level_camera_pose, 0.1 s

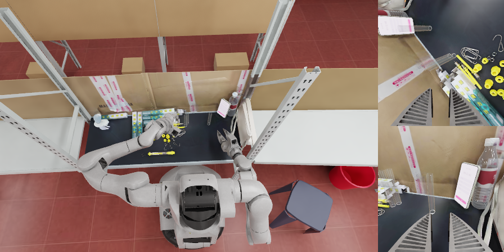R 215 1349 664, -28 42 86, 95 0 31, 32. L -94 1244 707, 21 75 63, -59 61 -53, 33. Camera 1453, 0 89 46, 100 0 0
R554837416472542586595500531032 L477811427521575563441561447033

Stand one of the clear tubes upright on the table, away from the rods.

R554837416472542586595501531033 L478811429521577560428554457034
